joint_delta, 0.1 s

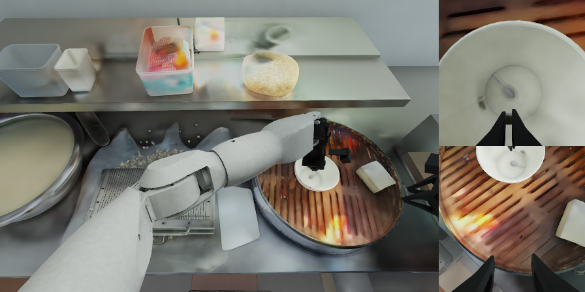R joints -24 -108 59 122 -65 -19 20, 379 -437 315, 36 36 -86, 70 -71 -1, 35. L joints 54 -1 -78 -61 -7 36 65, 537 -276 173, -10 -32 -94, -95 31 -1, 6. Torso joints -135. Base. Camera 161 59 849, 57 0 -82, 1 -100 0

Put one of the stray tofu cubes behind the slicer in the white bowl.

R500500500500500500500501 L495488498520500492493499 B500500500
